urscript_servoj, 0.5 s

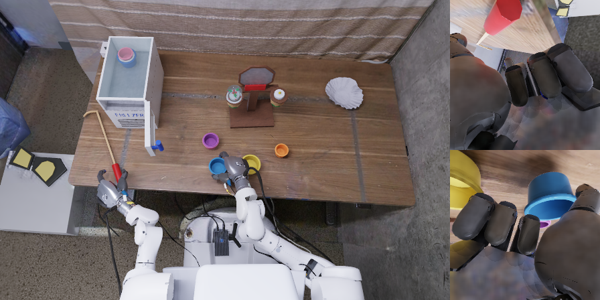R joints -56 -20 -57 -125 -71 -56 27, 439 67 62, 16 43 -89, -94 35 0, 74, tips -59 -123 234, -61 -211 235, -22 -142 136, 2 -144 130, 17 -149 127. L joints 88 11 -7 -121 17 41 45, 409 491 60, 71 6 -70, -8 100 0, 63, tips -79 134 216, -80 209 217, -40 149 120, -16 154 117, 1 158 112. Camera 50 49 1221, 38 0 -93, 2 -100 1
servoj([-0.9715, -0.3503, -0.9971, -2.1890, -1.2365, -0.9855, 0.4740]) # right
rq_move(57) # right
set_thumb([-0.059, -0.123, 0.234]) # right
set_index([-0.061, -0.211, 0.235]) # right
set_middle([-0.022, -0.142, 0.136]) # right
set_ring([0.002, -0.144, 0.130]) # right
set_little([0.017, -0.149, 0.127]) # right
servoj([1.5279, 0.1963, -0.1289, -2.1058, 0.2993, 0.7139, 0.7781]) # left
rq_move(87) # left
set_thumb([-0.079, 0.134, 0.216]) # left
set_index([-0.080, 0.209, 0.217]) # left
set_middle([-0.040, 0.149, 0.120]) # left
set_ring([-0.016, 0.154, 0.117]) # left
set_little([0.001, 0.158, 0.112]) # left

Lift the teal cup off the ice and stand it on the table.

rq_move(107) # right
set_index([-0.061, -0.210, 0.235]) # right
servoj([1.5192, 0.1718, -0.1395, -2.0841, 0.3255, 0.7149, 0.7631]) # left
rq_move(88) # left
